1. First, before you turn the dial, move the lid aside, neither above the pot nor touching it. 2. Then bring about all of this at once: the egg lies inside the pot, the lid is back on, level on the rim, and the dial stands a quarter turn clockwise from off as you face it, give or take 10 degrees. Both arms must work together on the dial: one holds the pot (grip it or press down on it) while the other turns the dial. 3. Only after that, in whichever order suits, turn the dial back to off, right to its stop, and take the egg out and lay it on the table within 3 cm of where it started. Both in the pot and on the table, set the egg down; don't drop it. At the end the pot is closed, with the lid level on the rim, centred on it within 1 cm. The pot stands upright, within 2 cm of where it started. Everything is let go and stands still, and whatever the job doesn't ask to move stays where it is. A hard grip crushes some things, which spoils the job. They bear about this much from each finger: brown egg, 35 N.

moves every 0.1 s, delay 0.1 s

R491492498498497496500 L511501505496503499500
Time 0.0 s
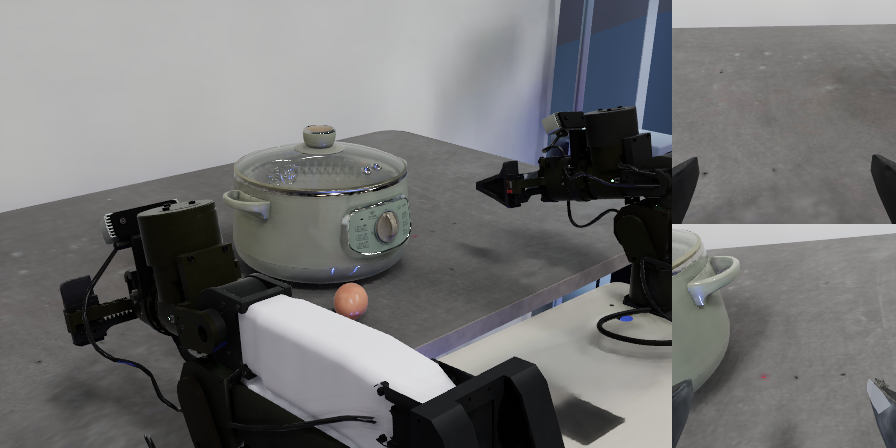C521 R556587527431526567572513568089 L449587437447526581583497555088

R482485495497493492500 L521503510493506498500
R470471494497489488495 L534505516488508497500
R463465493496486484495 L540507518484509496500
R454463491494484481494 L547506521481510496494
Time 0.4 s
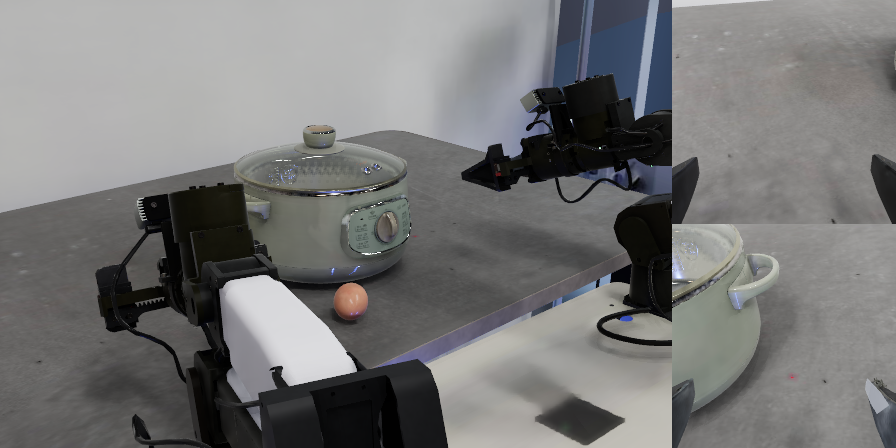C521 R546578524427542555563508578085 L462589444461540583591501542088

R449466489493484479500 L551506524480511495494
R446471489493485479495 L555507526480512495494
R445474491493486480500 L556507526479513494500
R448480493494488483500 L553507524480513494500
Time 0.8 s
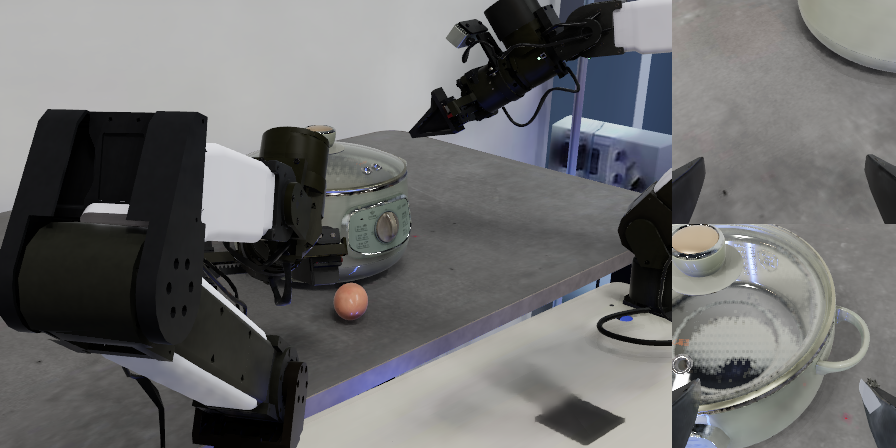C521 R524564520431564535546502589079 L484591454479565573597505524080

R452485493495489485500 L550507521482513494500
R461490494496492488500 L542508516485511496500
R467493494496493491500 L535507513487509497500
R477497496497495494500 L524505509490506498500
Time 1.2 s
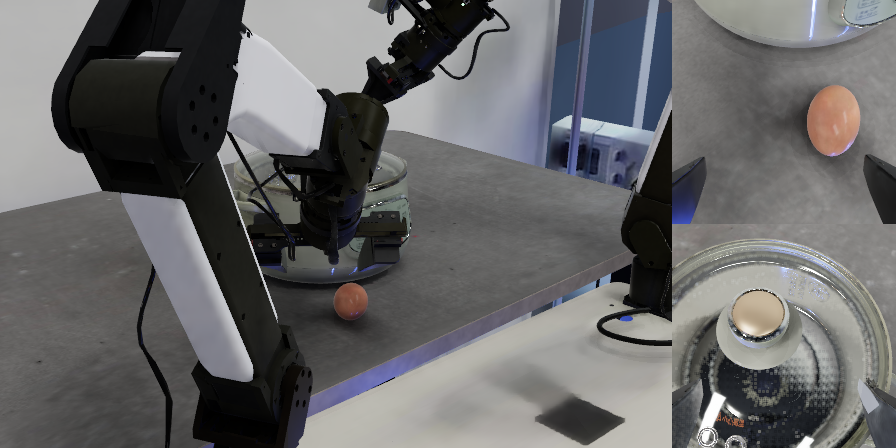C521 R507558519438575525537500593079 L500594462493579561600502508080

R484499497498497495500 L517503505493504498500
R492501497499498497500 L508503501496502499500
R497502498 L503502499
R499503499 L501502499
